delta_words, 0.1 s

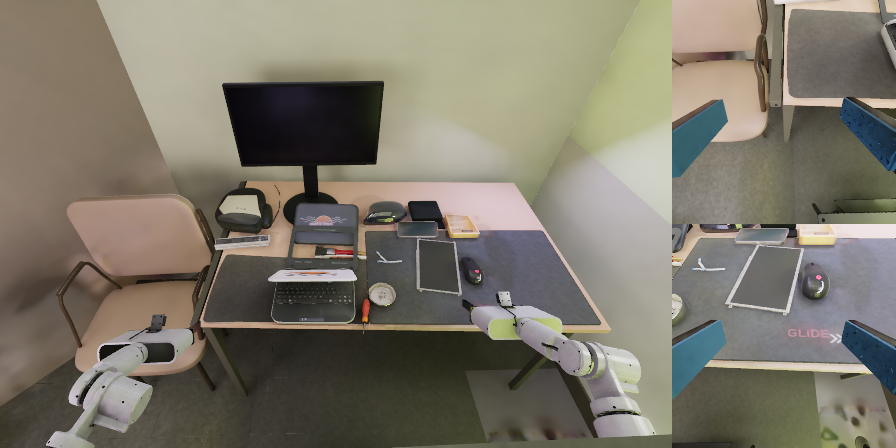R 403 758 489, -3 65 76, 100 2 3, 94. L -424 779 435, -2 69 73, 100 -1 4, 94. Base. Camera 896, 0 68 73, 100 0 0

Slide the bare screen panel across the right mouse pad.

R right 0 tipaway 0 L right 0 B510500501
